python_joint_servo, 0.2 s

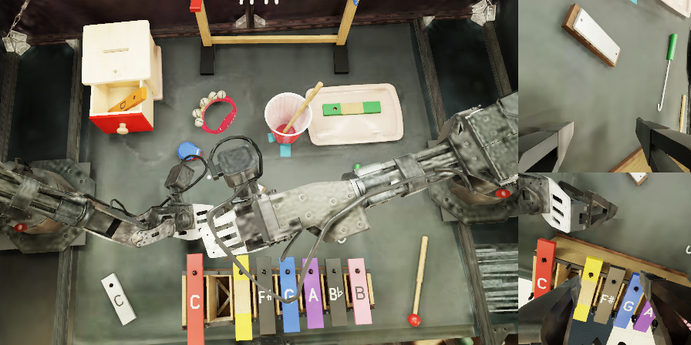R joints 16 25 -34 -7 92 88, -117 24 229, 8 14 -99, 30 -95 -11, 60. L joints -22 6 49 -74 -27 -32, -64 62 47, 16 -73 -67, -4 -68 73, 59. Camera -201 6 854, 28 0 -96, -6 -100 -1
right.servo_j([0.273, 0.430, -0.594, -0.120, 1.600, 1.542])
right.gripper.move(0.060)
left.servo_j([-0.385, 0.109, 0.850, -1.288, -0.465, -0.554])
left.gripper.move(0.059)

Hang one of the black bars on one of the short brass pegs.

right.servo_j([0.283, 0.457, -0.662, 0.013, 1.654, 1.676])
